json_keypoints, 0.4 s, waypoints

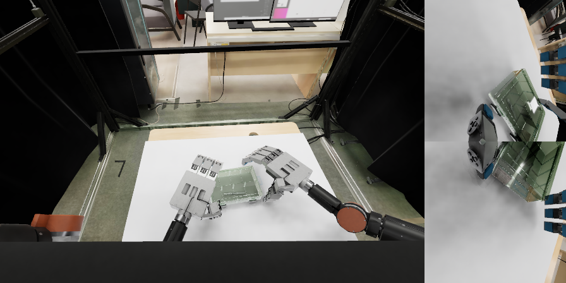R 462 -202 26, -5 6 -100, -100 -5 5, 137, tips -102 -36 149, -161 -197 130, -132 -215 127, -103 -233 125. L 403 12 62, 18 3 -98, 97 16 18, 136, tips -104 38 147, -152 198 131, -122 214 131, -91 228 130. Base. Head 0 50. Camera 129 -1 701, 64 1 -77, 0 -100 -1
{"right": {"points": [468.4, -208.9, 145.4, 540.8, -197.7, 22.1, 384.0, -206.1, 29.4], "thumb": [-102.2, -35.6, 149.1], "index": [-161.0, -196.7, 129.5], "middle": [-132.2, -215.4, 126.9], "ring": [-102.7, -233.0, 125.2]}, "left": {"points": [381.4, 8.9, 180.2, 478.4, 24.7, 76.1, 326.7, -0.5, 48.2], "thumb": [-103.9, 38.2, 146.5], "index": [-152.4, 197.8, 131.5], "middle": [-122.2, 214.0, 130.7], "ring": [-91.0, 228.2, 130.1]}, "base": [0.0, 0.0, 0.000], "head": [0.001, 0.874]}

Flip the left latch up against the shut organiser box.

{"right": {"points": [466.8, -205.6, 143.4, 540.4, -193.7, 19.8, 380.5, -202.2, 27.8], "thumb": [-102.1, -35.7, 149.0], "index": [-160.4, -196.0, 130.1], "middle": [-131.6, -214.6, 127.4], "ring": [-102.1, -232.1, 125.7]}, "left": {"points": [385.0, 6.9, 176.1, 483.2, 24.2, 72.6, 329.9, -4.0, 43.7], "thumb": [-103.7, 38.7, 146.4], "index": [-152.0, 197.2, 131.9], "middle": [-121.7, 213.3, 131.0], "ring": [-90.6, 227.5, 130.4]}, "base": [-0.1, 0.2, 0.000], "head": [0.000, 0.872]}
